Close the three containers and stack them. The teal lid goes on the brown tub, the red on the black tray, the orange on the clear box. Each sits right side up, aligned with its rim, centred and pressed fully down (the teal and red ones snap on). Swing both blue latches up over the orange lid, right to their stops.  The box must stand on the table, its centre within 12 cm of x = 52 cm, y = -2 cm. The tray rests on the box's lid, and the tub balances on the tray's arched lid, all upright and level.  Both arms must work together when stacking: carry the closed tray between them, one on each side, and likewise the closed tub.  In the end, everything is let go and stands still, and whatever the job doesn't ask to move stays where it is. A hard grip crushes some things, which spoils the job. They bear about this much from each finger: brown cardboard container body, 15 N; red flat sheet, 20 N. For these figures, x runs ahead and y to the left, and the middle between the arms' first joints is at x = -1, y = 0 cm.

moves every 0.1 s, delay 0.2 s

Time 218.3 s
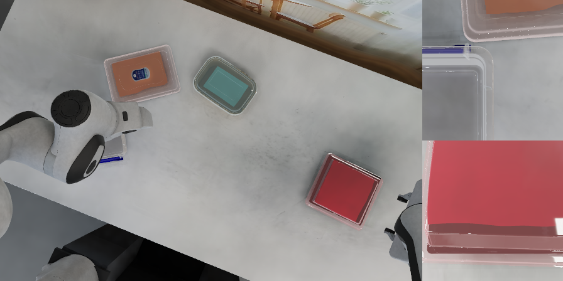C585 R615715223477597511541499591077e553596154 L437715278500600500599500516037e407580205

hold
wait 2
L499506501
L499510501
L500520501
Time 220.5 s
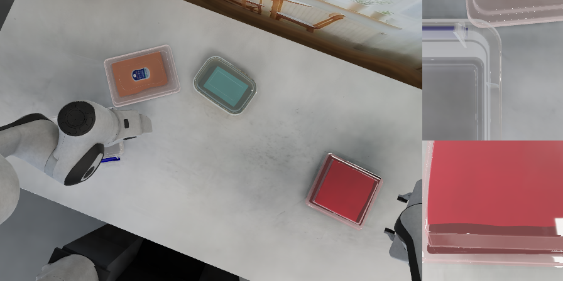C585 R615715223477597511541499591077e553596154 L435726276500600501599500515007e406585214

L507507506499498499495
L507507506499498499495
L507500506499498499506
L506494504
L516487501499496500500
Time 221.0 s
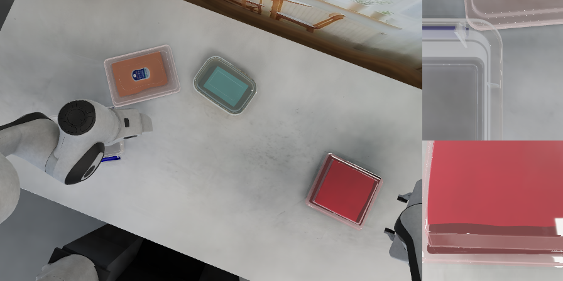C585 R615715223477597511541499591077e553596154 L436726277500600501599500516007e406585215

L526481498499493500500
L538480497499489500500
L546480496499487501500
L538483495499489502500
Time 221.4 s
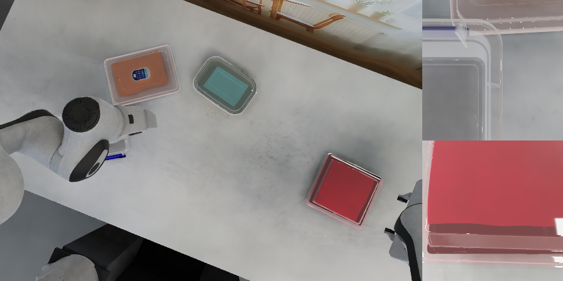C585 R615715223477597511541499591077e553596154 L442725278502600501598498521007e408585215

L538485495499488502500
L538488496498487501500
L531490497498488501500
L535493498498487501500
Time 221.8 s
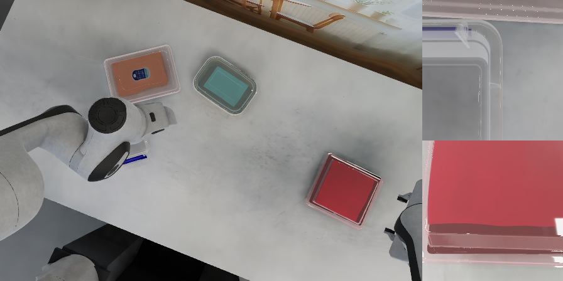C585 R615715223477597511541499591077e553596154 L455722277501600502595499532007e412585214

L540495498498486501500
L543497499498486501500
L547498499498486501500
L548498500498485501500
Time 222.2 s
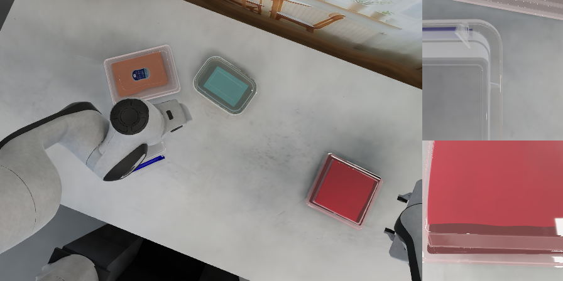C585 R615715223477597511541499591077e553596154 L466721277501600502590498543007e416586214

L546498501499485501500
L545498501499485502500
L546498502499485502500
L533498502499489502500
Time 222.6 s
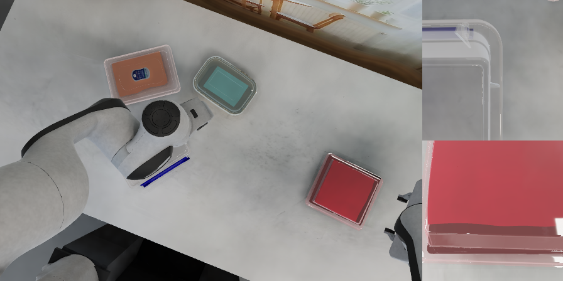C585 R615715223477597511541499591077e553596154 L481721276502600501583498556007e421589216

L534499503499489502500
L535499503499488502500
L527499504499490502500
L529500503499491502500
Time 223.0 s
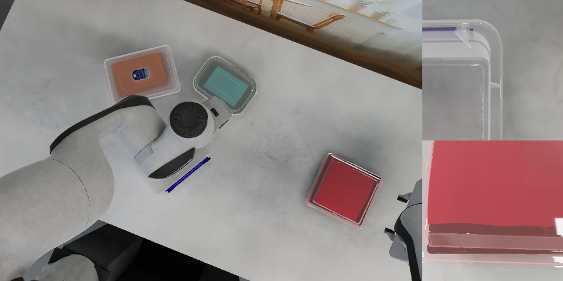C585 R615715223477597511541499591077e553596154 L492721275502600501576498565007e427592218

L527501502499492502500
L526501503499492502500
L521501503500493502500
L516504503500495501500
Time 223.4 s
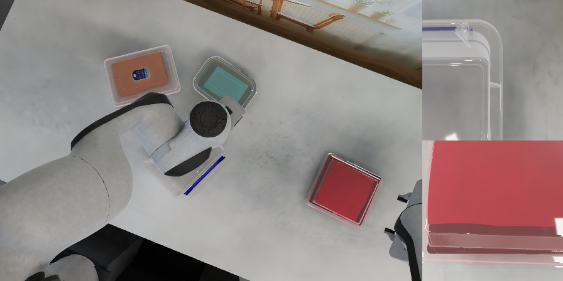C585 R615715223477597511541499591077e553596154 L501722275501600500570499571007e431595220

L511506503500496501500
L508506502500497501500
L507506503
L506504502
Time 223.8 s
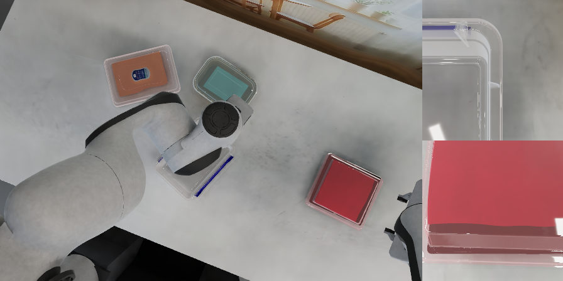C585 R615715223477597511541499591077e553596154 L504725275501600500567499574007e434597221

L505504502
L503505502
L502507502
L502507502
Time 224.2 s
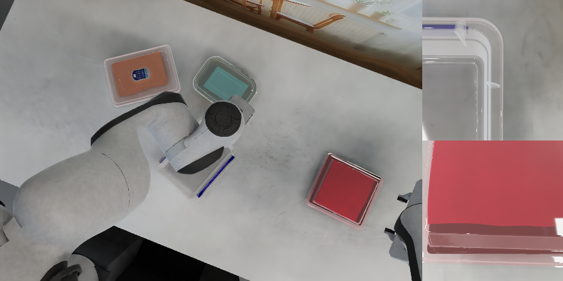C585 R615715223477597511541499591077e553596154 L505726275501600500566500575007e435599222

L502507502
L502507502
L502507502
L502507502
L502507502
L502507501
L502507501
L502507501
L502507502
L502507501
L502507501
L502507501
L502506501500499501530
L502506501500499501530
L502498502500500501521
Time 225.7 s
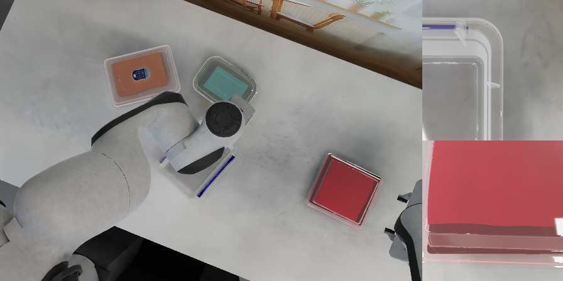C585 R615715223477597511541499591077e553596154 L505726275500600500566500575015e435599222

L503487503
R493500502500501500500 L501473507
R487500503500502500500 L498463510501502500500
R472500507500505500496 L491465516500503500500
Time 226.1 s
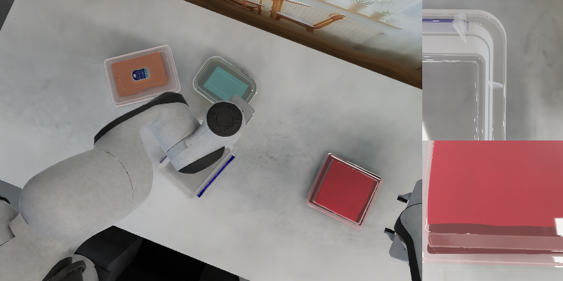C585 R615715223477597511541499591077e553596155 L506727276501600500566500576034e435599222

R460499510500507500500 L485471521498505499500
R456496510500507500500 L483479520497505499500
R452494509500507500500 L482486521496506498500
R451492508501508501500 L484489520496506498500
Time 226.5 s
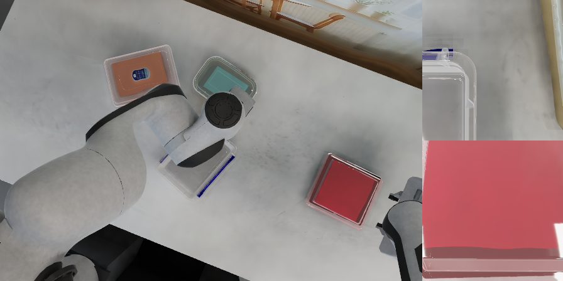C585 R607717226478597511545500589071e551594156 L504721282501600501567498574034e433598222

R449492508501509501500 L486490521496507498500
R462492504501507501500 L492492514496505498500
R461493505500507500495 L493493515496506498500
R460493506500508500495 L493494516495506498500
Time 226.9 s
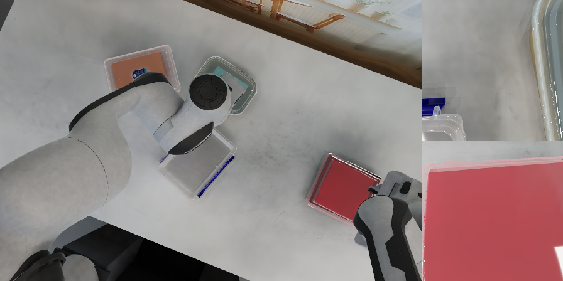C585 R594717230478597513550500587071e546591157 L498720289502600500570498571034e430598224

R454494509501509500495 L491494519495507498500
R463494507501507500500 L493494516495505498500
R461493507501507500500 L492494517496505498496
R460493508501507501500 L492494517495506497500
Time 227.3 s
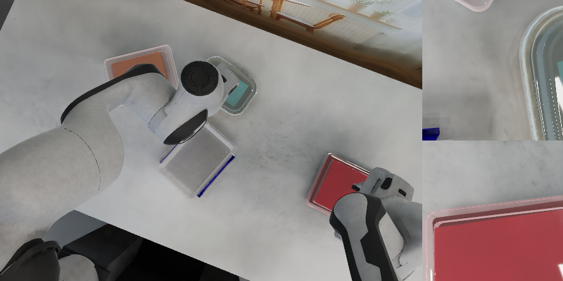C585 R583717233479597515555499583065e541589157 L495720294503600498573499568034e428599227

R456494510501508501500 L491494518495507497500
R465494507500506501500 L494494514495505497506
R463494508500507500495 L493494515496505497500
R461494510500508500495 L493493516496506497500
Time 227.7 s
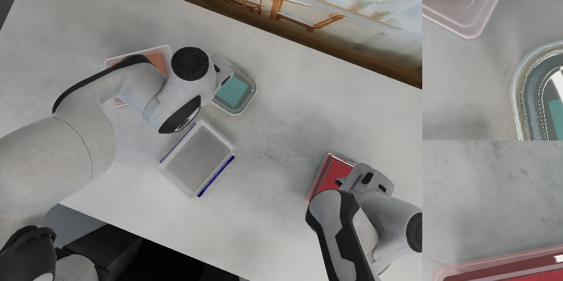C585 R573717236479596516559499581065e538587158 L491720299503600497575499566029e426600229

R456494512501509500495 L492493517495507497500
R464495509501507500500 L495493513495505497500
R463495509501507500495 L494493514495505497500
R463495510500507501495 L493493515495506497500
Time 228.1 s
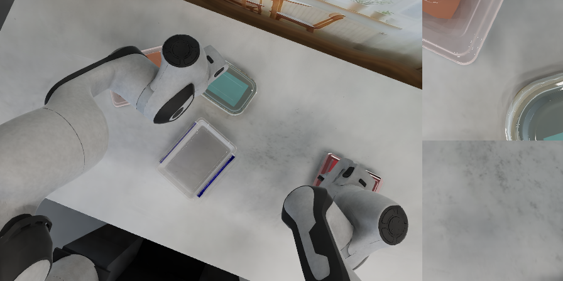C585 R561717241480596518564499576058e533586160 L487720304504600495578500562029e424602231

R458495513500508501500 L491493517495507497500
R467495510500506501500 L494492513496506497500
R465495511501507500500 L494492514496505496500
R463495512501508500500 L493492514495506496500
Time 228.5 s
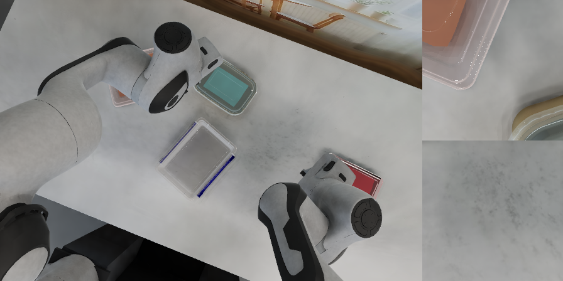C585 R550717245481596519568500573051e530586162 L484720309505600493581500559029e422604234

R459495514501509501500 L492492515495507496500
R466495511500507501500 L494492512496506497500
R465495512500507501495 L494493513496505496496
R464496513501507501495 L493493513495506496500
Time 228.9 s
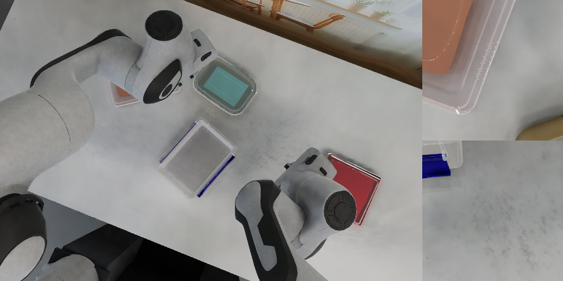C585 R539717249482596521573499569051e527586164 L480720314505599491583500556029e420605236

R460496516501508500495 L491492515495506496500
R468497512500506500500 L494492512495505496506
R466498514500507501500 L493492513495506496500
R467500515500507501500 L493492512495506496500
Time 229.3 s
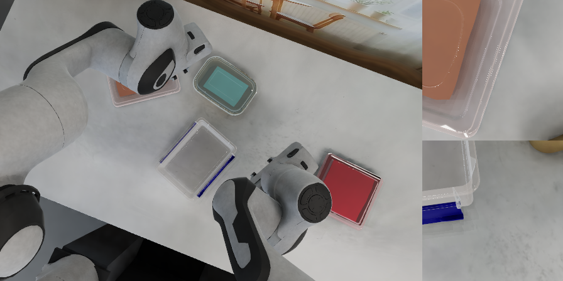C585 R528716254482596522577499564045e523586166 L476720318506599489585501553024e418607238

R464500518500508500500 L492491514495507496500
R472501516500506500500 L495491511496506496500
R470502519500506500495 L494491512496506496500
R469503522500506501495 L493491512496506496500
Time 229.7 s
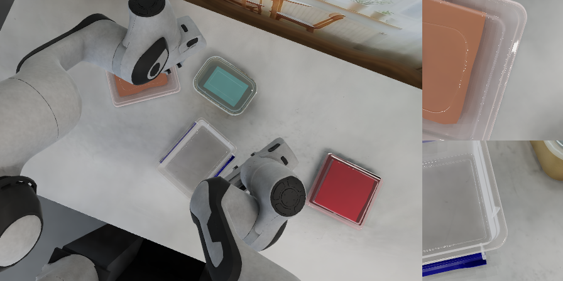C585 R517715257484596524581499559045e519586169 L472720322506599487587501550024e416609240

R465503527500507501495 L491491513495506496500
R473503523500505501500 L494491510496505496500
R470504524500506501495 L493491511496506495500
R469504526500506501495 L492491511495506495500
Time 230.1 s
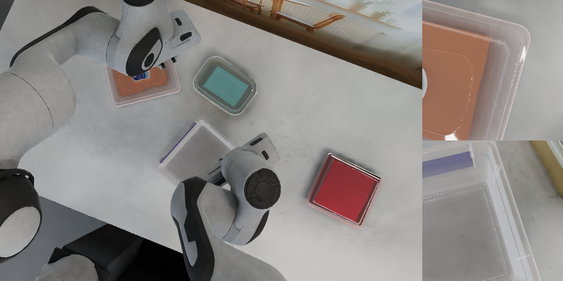C585 R507715262485596525584499555038e515587172 L468720325506599485589502546024e415611241

R465504529500507500500 L490491513495507495500
R472504524500506500500 L493490511496505496500
R470504526500506500500 L492491511496506495496
R469504527500507500500 L492490511495506495500
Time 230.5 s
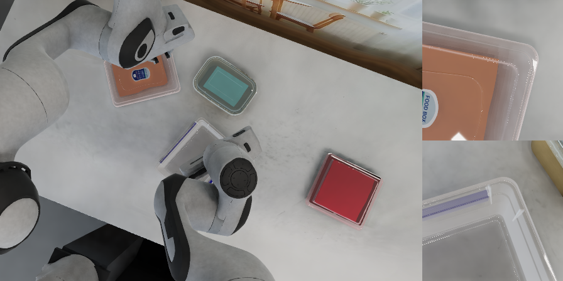C585 R497715268486595526587499550031e510588175 L464720328506598483590502543024e413613243

R466504530501507500500 L490490512495507495500
R473504525500505500500 L493490510496505496506
R471505527500506501495 L492490511496506495500
R470505529500507500495 L491490511496506495500
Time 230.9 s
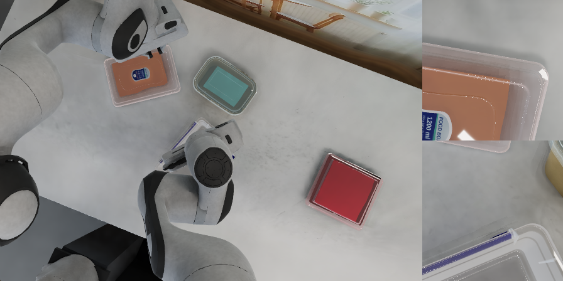C585 R487715273487595527589499545031e504591179 L459720332506598480592502539019e411615244

R466505532500507500495 L488490512495507495500
R473505527500505500500 L492490510496506496500
R470506527499505500500 L491491510496506496500
R470507529499506500500 L490492511496506496500
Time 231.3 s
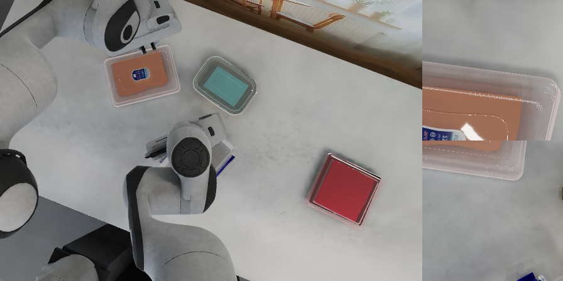C585 R478716279488595530592500539025e498593182 L455720334506597478593502535019e410618246

R466507532498508500500 L487493512496507496500
R473506527498506499500 L490492510497506496500
R471510528498506499495 L488495511497506496500
R471513530498506499495 L487498511497506496500
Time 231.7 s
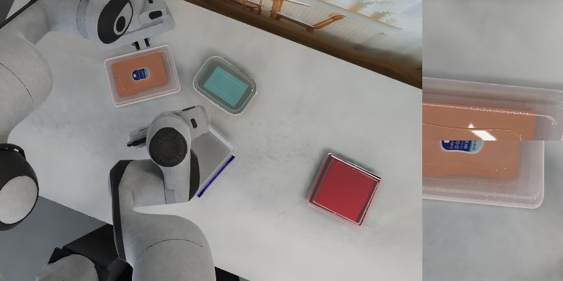C585 R468716286489594531594500534025e492597185 L451720337506597475595502532019e408621248

R470515531498507499495 L486500512496507497500
R476513527498505499500 L489499510497506497500
R480517524498504499500 L490503510498506498496
R485518521498504499500 L492504508498505498500
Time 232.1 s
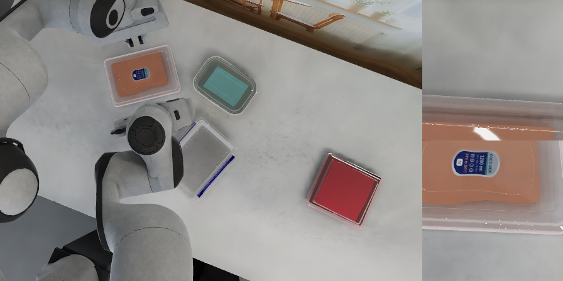C585 R459719291490594532596501529018e486602189 L446722339507596473596501529019e407624249

R488519519498504499500 L494505507498505498500
R490518517498503498500 L495504507498505498506
R491515516498502498500 L495502507499505499500
R493511513498502498500 L496498506499504499500
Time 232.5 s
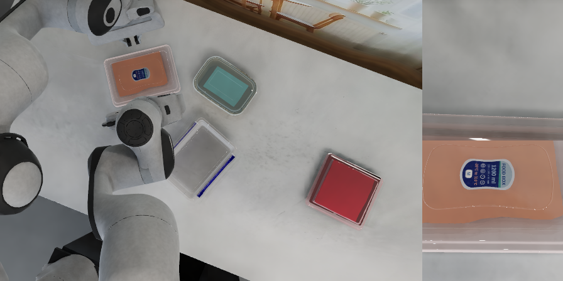C585 R455723295491594532597501526017e483607192 L444727340507595471596501527014e406628251

R496510511 L498497505499504499500
R498510509 L499496504499504499500
R499511508 L499497504499504499500
R499512508 L499499504499504499500
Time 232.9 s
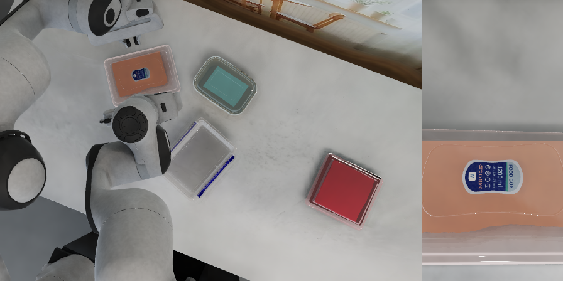C585 R453726297491594532597501525017e481610193 L443729341507595471596501526014e406631252

R499511507 L500498504500504499500
R499508507 L500496503500503499500
R499505507 L501493504500503499500
R499503506 L501491504500503499500
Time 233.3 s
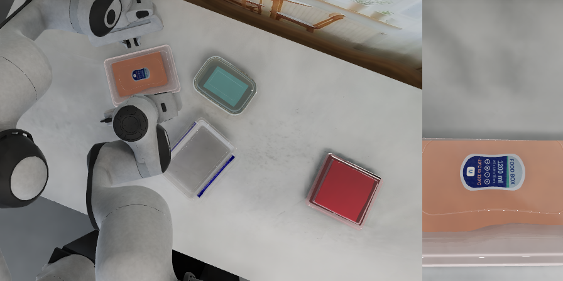C585 R453729297492594532597500524017e480612194 L443732341507595470597501526014e406632252

R499502506 L501490505500503499500
R500502506 L501490504500503499500
R500502506 L501490504500503499500
R500502505 L501490504500503499500
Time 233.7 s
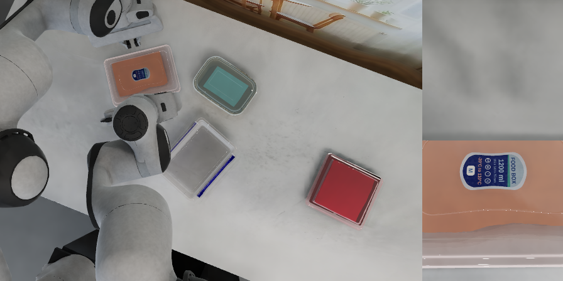C585 R453729297491594532597500524017e480613195 L442732341507595470597501526014e406632252

R500502505 L501490503500503499500
R500502505 L501490503500503499500
R500502505 L501490503500503499500
R500502505 L501490503500503499500
R500502505 L501490503500503499500
R500502504 L501491503500503499500
R500501502 L502492501
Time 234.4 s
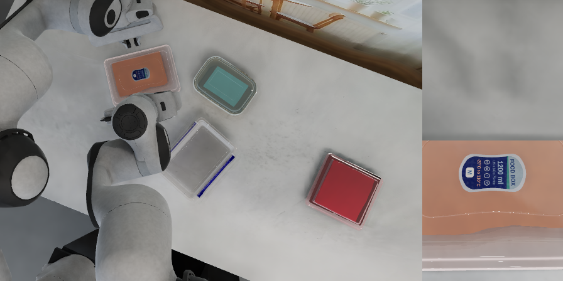C585 R453729298492595531597500524017e480613195 L442731342507595470597501525014e406632252

L502495500
L502497499
L502497498
L502497498
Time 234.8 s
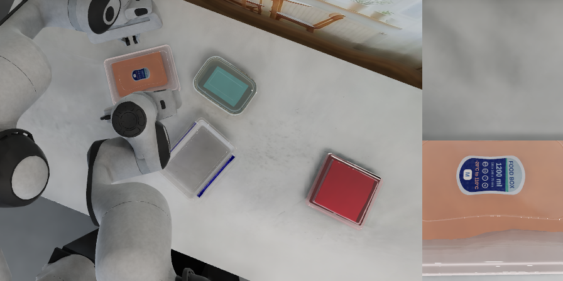C585 R453729299493595531597500524017e480614195 L442730342507595471597500524014e406632252

L502497498
L502497498
L502497498
L502497499
L501497499
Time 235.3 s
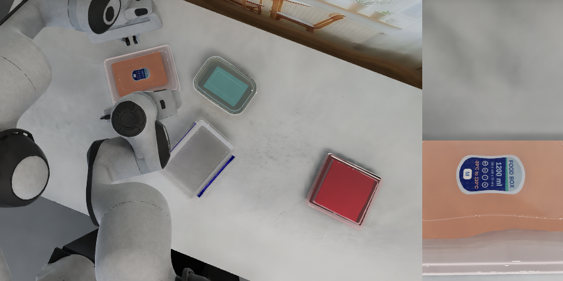C585 R453729299493595531597500524017e480614195 L442730342507595470597500523014e406632252

L501498499
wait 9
R499504501 L499503501
R499508503 L499507502
R499514503 L499514503
R499518502 L499519503
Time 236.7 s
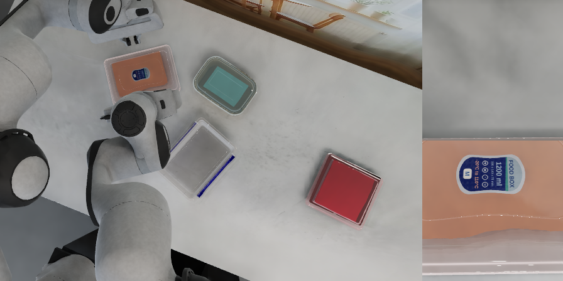C585 R453730299493595531597500524017e480614196 L443730342507595470597500523014e407633252

R499519502 L499522504
R499516502 L499522505
R499513503 L499521506
R498511504 L499519507
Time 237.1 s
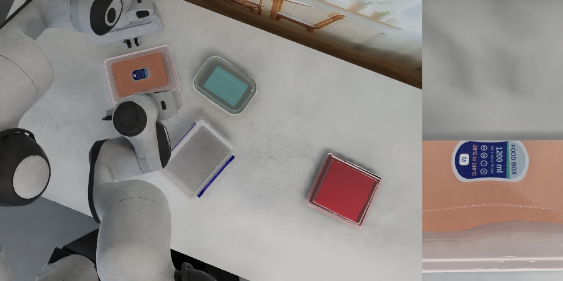C585 R453734298494595529597499524017e479616197 L443733341507595469597500523014e406634253

R498510505 L499518508
R498510505503501502500 L499518508
R498511505503500502500 L500519508
R498508504503500502500 L500517508
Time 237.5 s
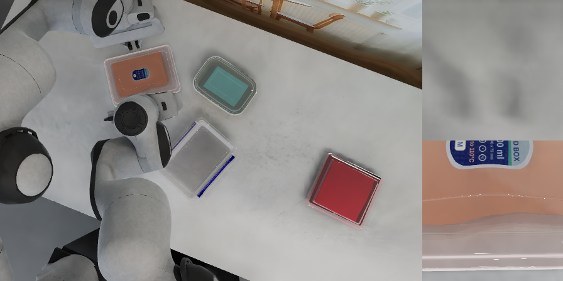C585 R453737298494596529597499524017e479619198 L443735341507594468597500523014e406636253

R498506504503500502500 L500514509
R498503504503500502500 L500512509
R498501504502500502500 L500510509
R498500504 L500509509
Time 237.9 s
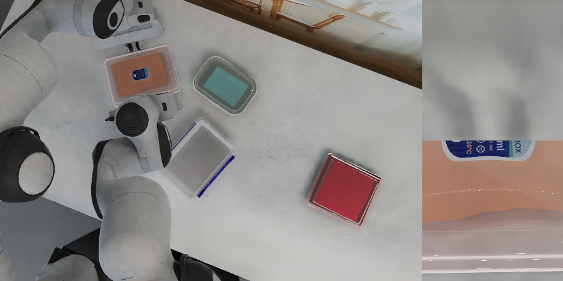C585 R453739298494596529597499524017e479620199 L443737341508594468597500523014e407637254

R498501503 L500510508
R499501503 L500510508
R499502502 L500510508
R499502502 L500510508
R499501502 L500510508
R499501503 L500510508
R499501503 L500510508
R499501503 L500509507
R499501502 L501507505
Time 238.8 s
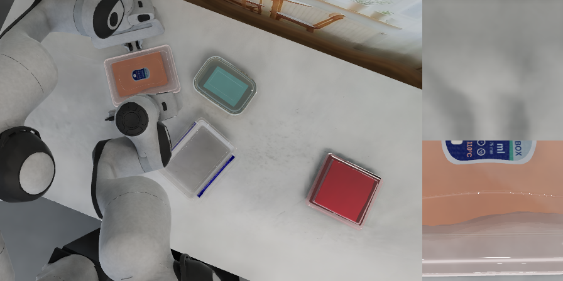C585 R453739299494595529597499524017e479620199 L442738342507595469597500523014e407638254

R499502502 L501504503
R499502502
R499501502
R499501502 L499498500
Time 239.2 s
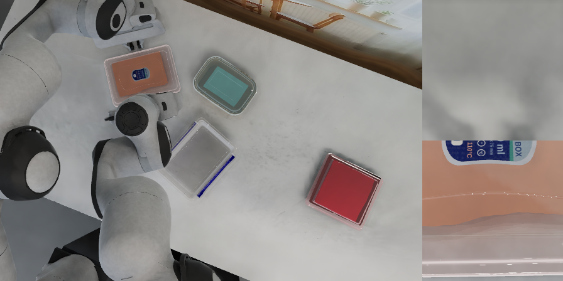C585 R453739299494595529597499524017e478620199 L443740343507595470597500523014e407640254

R499501502 L499498500
R499501502 L499498499
R499501502 L499498499
R499501502 L499498499
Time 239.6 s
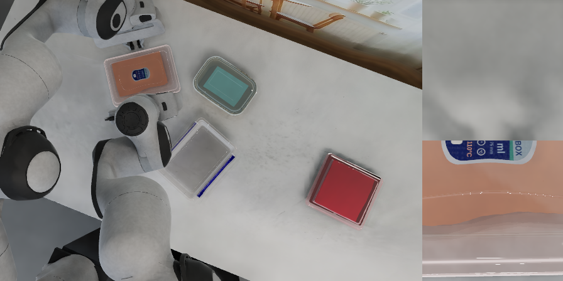C585 R453739299494595529597499524017e479620199 L443740343507595470597500523014e408640254

L499498499
L499498499
L499498499
L499498499
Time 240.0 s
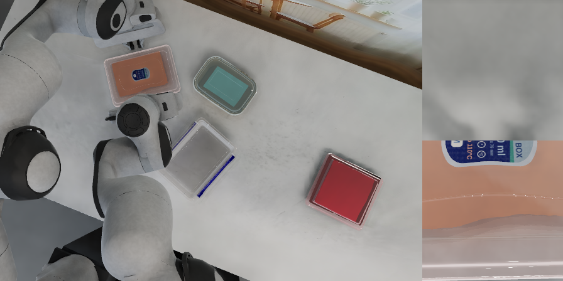C585 R452739299493595530597500523017e479621199 L443740343507595470597500523014e408640254

R499500503 L500498497
R499500505 L501499494
R499501507 L501499492
R499501507 L502500490
R499502505 L501499489
R500502503 L501498490
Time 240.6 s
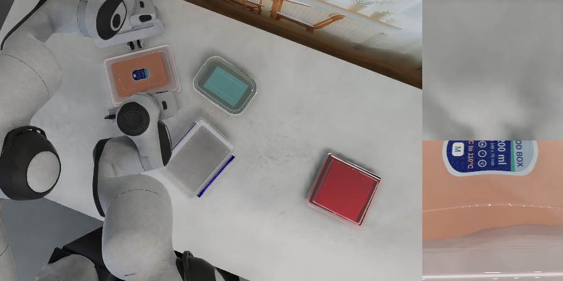C585 R452739301492595531597500523017e479621200 L443740343507595471597500523014e408640254

L500497491
L500497491
L500497491
L500497491
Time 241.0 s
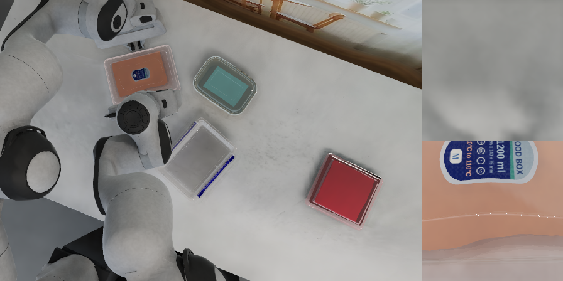C585 R452739302492595532597500523017e479622200 L443741343507595471597500523014e408640254

L500497491
L500497491
L499497492
L499498495
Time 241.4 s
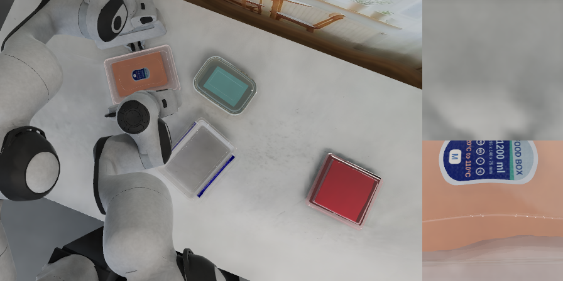C585 R452740302492595531597500523017e479622200 L444740342507595471597500523014e408639254

L499499496
L499500497
L499500498
hold
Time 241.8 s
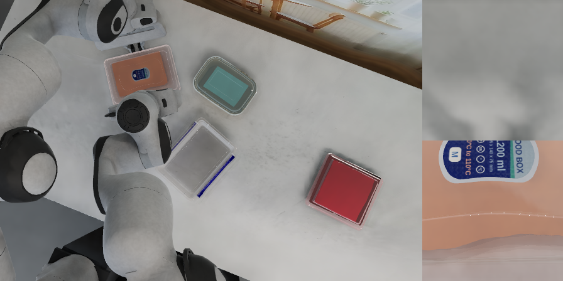C585 R452740302492595530597500523017e479622200 L443740341507595471598500522014e407637254

hold
R499499501 L500501497498498500500
R499499503 L500501496
R498499504 L501501494
R498500505 L501501493
R499501505 L502500493
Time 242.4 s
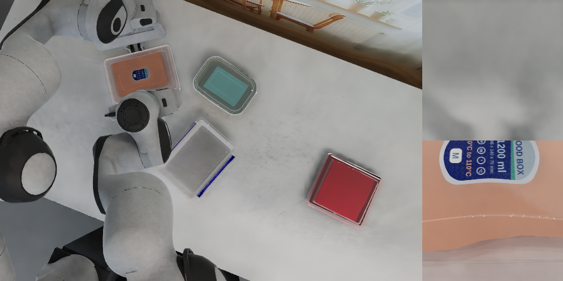C585 R452739302492595530597500524017e479622200 L443740341507595470598500522014e407637253

R499501507 L502500491
R499501507 L502500492
R499501507 L502501492498498500500
R499501507 L502501492497498500500
